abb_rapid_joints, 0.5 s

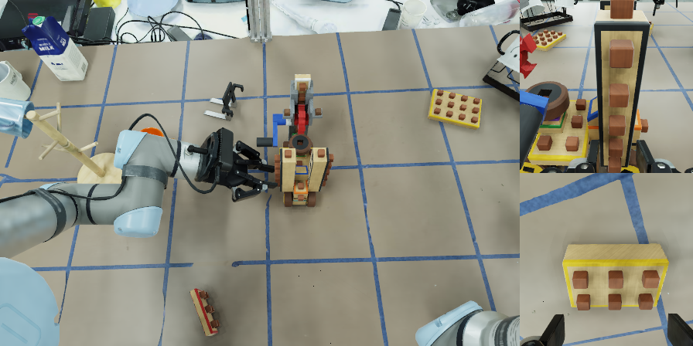R joints 23 -79 119 -108 -69 38, 353 -632 71, 17 47 -87, -94 34 0, 87. L joints -93 -114 -122 -29 30 85, 482 -15 115, 0 -87 -50, -100 0 0, 36. Camera 177 -20 802, 42 4 -91, -2 -100 -5
T_ROB_R: MoveAbsJ [22.6,-78.6,118.7,-107.5,-69.3,37.5], vmax, fine, tool0;
T_ROB_R: g_MoveTo 87.5;
T_ROB_L: MoveAbsJ [-92.8,-114.3,-122.4,-28.6,29.8,85.0], vmax, fine, tool0;
T_ROB_L: g_MoveTo 36.1;

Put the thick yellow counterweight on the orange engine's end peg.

T_ROB_R: MoveAbsJ [23.1,-77.3,120.6,-110.6,-68.5,37.8], vmax, fine, tool0;
T_ROB_R: g_MoveTo 87.2;
T_ROB_L: g_MoveTo 36.0;
